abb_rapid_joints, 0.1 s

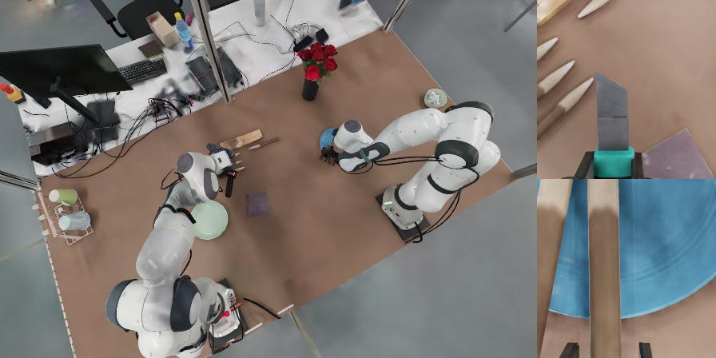R joints 35 5 -5 -156 14 160 70, 344 -322 38, -5 7 -100, -80 -60 0, 41. L joints 50 5 -82 -131 -21 144 34, 470 186 230, 4 -38 -92, -75 -62 23, 26. Camera 56 210 1343, 26 -14 -96, -46 -89 0
T_ROB_R: MoveAbsJ [34.9,4.6,-4.6,-155.8,13.6,160.2,70.1], vmax, fine, tool0;
T_ROB_R: g_MoveTo 41.1;
T_ROB_L: MoveAbsJ [49.8,5.2,-81.6,-130.9,-21.0,144.0,33.8], vmax, fine, tool0;
T_ROB_L: g_MoveTo 26.2;

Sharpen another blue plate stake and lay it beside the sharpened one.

T_ROB_R: MoveAbsJ [35.0,4.2,-4.5,-156.0,13.7,160.1,70.2], vmax, fine, tool0;
T_ROB_R: g_MoveTo 40.9;
T_ROB_L: g_MoveTo 0.0;
